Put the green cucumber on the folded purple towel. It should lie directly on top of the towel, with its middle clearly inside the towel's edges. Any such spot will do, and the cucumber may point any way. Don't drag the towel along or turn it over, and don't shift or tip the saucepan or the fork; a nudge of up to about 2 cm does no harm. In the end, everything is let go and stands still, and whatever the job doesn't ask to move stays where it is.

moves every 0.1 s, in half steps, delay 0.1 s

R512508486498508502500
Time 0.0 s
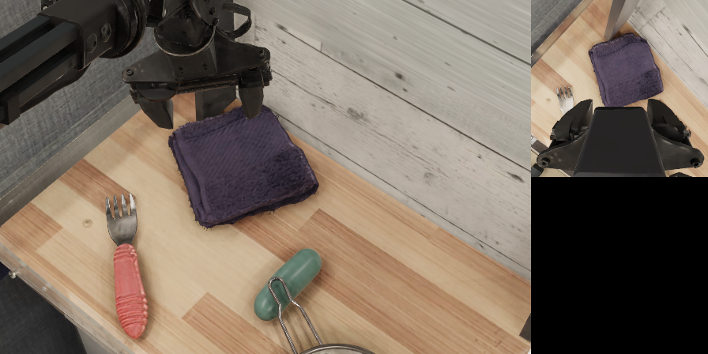C552 R489618355509597524401511492052

R525512473496516503500
R532516463493528505500
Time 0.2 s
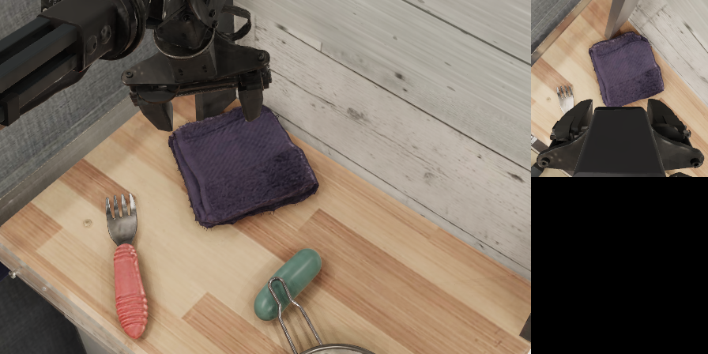C552 R490620353508597521401510495052

R538514462493536507500
R536514463493536505500
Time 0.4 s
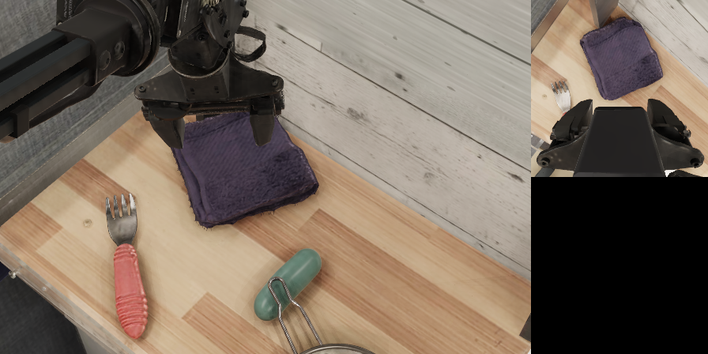C552 R493621350508598519401507507052

R535516461491536506500
R533518461491534508500
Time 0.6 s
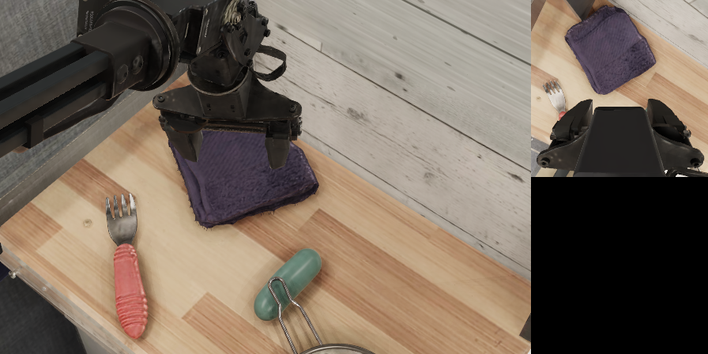C552 R496623346507599515403504523052

R535520461489534508500
R535522461489536508500
